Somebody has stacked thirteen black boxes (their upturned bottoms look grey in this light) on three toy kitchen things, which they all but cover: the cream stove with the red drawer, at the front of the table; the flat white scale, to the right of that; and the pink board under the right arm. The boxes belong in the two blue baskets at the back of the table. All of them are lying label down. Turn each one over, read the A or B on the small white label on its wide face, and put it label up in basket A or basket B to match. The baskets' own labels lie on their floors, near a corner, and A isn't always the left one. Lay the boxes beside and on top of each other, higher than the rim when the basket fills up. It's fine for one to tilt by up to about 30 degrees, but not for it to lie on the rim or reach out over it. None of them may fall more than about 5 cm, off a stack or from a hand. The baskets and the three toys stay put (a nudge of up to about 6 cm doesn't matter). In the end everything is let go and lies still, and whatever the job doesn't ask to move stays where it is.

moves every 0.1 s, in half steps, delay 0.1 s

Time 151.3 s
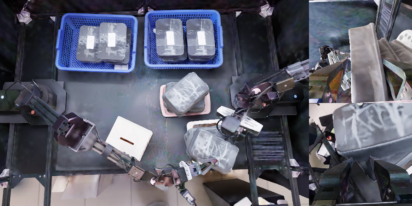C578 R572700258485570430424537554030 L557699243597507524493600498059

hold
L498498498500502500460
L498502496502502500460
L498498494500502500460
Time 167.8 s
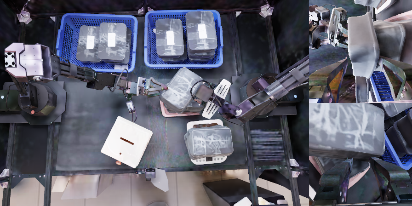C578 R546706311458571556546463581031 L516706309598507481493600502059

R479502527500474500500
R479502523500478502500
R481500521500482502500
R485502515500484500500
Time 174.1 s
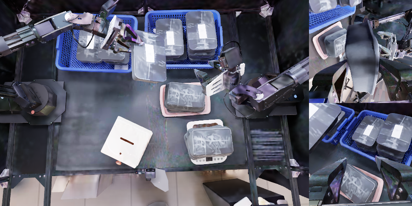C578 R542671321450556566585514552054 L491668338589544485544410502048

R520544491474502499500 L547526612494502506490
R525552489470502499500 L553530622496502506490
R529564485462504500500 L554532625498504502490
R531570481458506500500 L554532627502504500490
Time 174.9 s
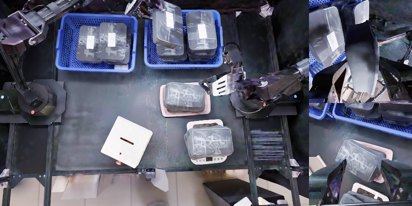C578 R550688313450578538586537535054 L509682376586547481548412502048

R500500500500500500500 L500500500500500500490
R500500500500500500500 L500500500
R502504494 L500496500
R504510496494500500500 L498498498
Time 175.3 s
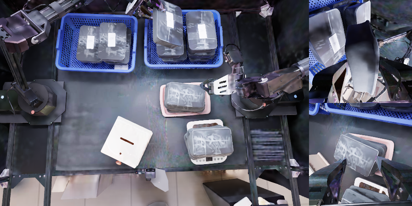C578 R551691312451581532586541529054 L509683377586547481548412501048

R506510502 L498498494
R506512504 L494498496
R506514502 L494498494
R506512502 L494496494
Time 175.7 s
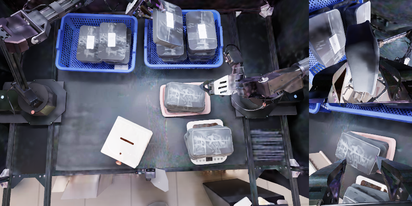C578 R551691311450581530586543528054 L509684377586547481548412501048

R504508502 L496494492
R502506502 L496492492
L496492492
L496488494
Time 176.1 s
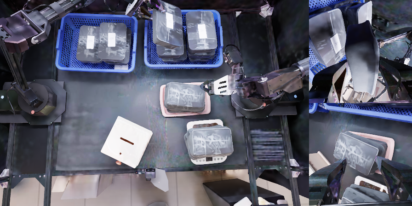C578 R551692311451582530586542528054 L509685377586547481549413502048

L498488496
L498488496
L498490500
L500494498
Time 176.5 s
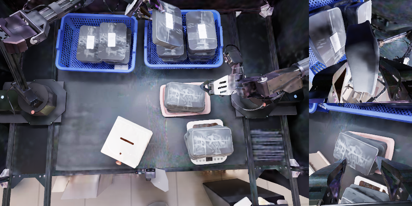C578 R551693311451582530586542528054 L509684376586547481548412502048

hold
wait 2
R502504498498502500500 L500488494500492498490
R504508498494504500500 L501482488502484498490
R506514494490504500500 L507510488500486498490
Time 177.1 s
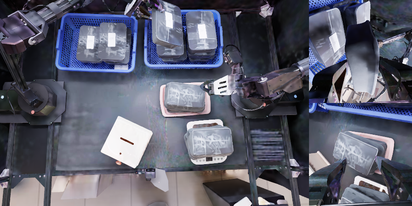C578 R552693311451582530587542528054 L508682376587547484547412502048

R506518492486506501500 L517546487498494500490
R510524490482508501500 L520568491
R511528488478510503500 L520578495
R513534487474514503500 L516570495
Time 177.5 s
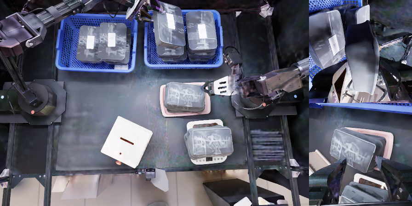C578 R553697310452584525588543522054 L510686376589545489545411503048

R515536483472514503500 L512560495
R511538484472516503500 L510550492
R507538484472516505500 L508546494
R501534488476514507500 L506534494
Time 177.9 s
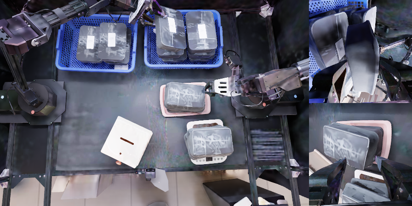C578 R555704308453587515588546507054 L511692376589545489545411504048

R497526488480510509500 L506528492
R494520492486508509500 L504524492498502502514
R492514494488506509500 L504524490498502504512
R492512494490506508500 L504524492498502504510
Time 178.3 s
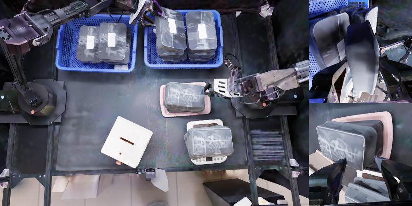C578 R555709306450586508586550497054 L512693376589545489545411504053

R492508496492504506500 L504522492
R494506496494504506500 L486518491
R494504496494504506500 L468510493
R498504498 L450492494
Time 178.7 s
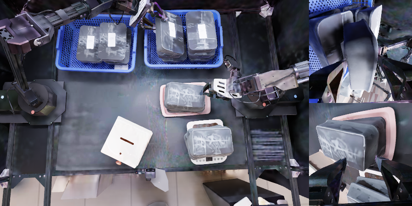C578 R554710306447585506584553493054 L511697374588546487547412504059

L438470501
L444444505
L454430506
R496498500 L468434503
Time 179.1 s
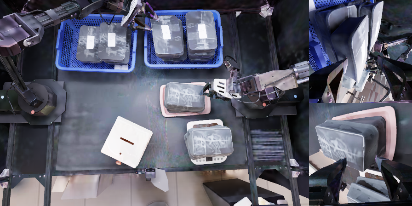C578 R554711306447584505584554493054 L503693373588546487547412505059

L474446503
L482468505
L490482508
L494490508
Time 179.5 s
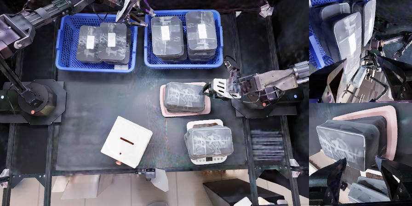C578 R554710306446584505584554492054 L499686373588546487547412504059

L494488508
L494490508
L494490508
L496492508
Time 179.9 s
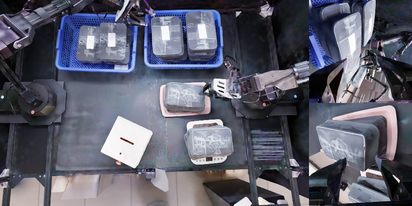C578 R554711306446584505584554492054 L499685373588546487547412504059

L498494504
hold
L500496502
L500496502
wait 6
R502498500 L505500488516508501494
L505502480530514501494
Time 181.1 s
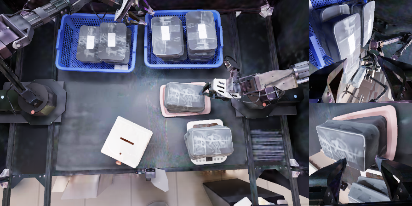C578 R554711306446584505584554492054 L498685374588546488547412503058

L512506458554528502500
L517512443568538505500
R500498498 L519518425582550508500
R500498498 L520522421590558510500
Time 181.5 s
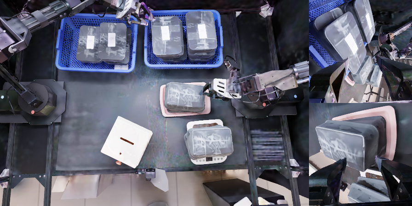C578 R554711306446584505584554491054 L500684369586551490545418464054

R498496498 L520522419594562510500
R498496496 L522526419592564508500
R496496498 L522530419590568508500
R496494498 L522534417588570510500
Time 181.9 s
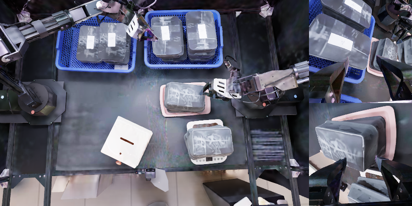C578 R554711306447584505584554491054 L504687356580560491522458412054

R496494498 L524536415588572510500
R496494498 L524538415586574510500
R496494498 L524544411582578510500
R496494500500498502500 L524546411580580510500
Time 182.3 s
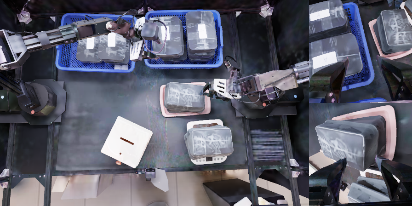C578 R554711305447584505584554491054 L508691342573568492478513403054

R496496500 L526556403578582511500
R496496500 L529570397575582515500
R496494500 L529576395571582517500
R496496502 L533570395567582515500
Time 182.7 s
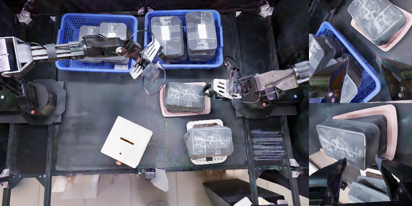C578 R554710305446584505584554492054 L513698326565576492435550444053

L530560411555570512500
L525554423546560510500
R500500500 L519544443532544507500
L514536457524532505500
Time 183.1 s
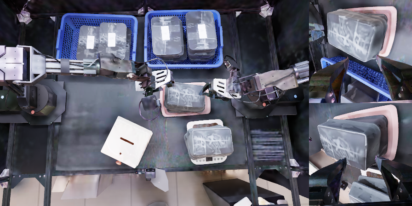C578 R553710305446584505584554492054 L518706311557582493418557495053

L507528474514516505500
L503520486506508504500
L504514490
L502514492
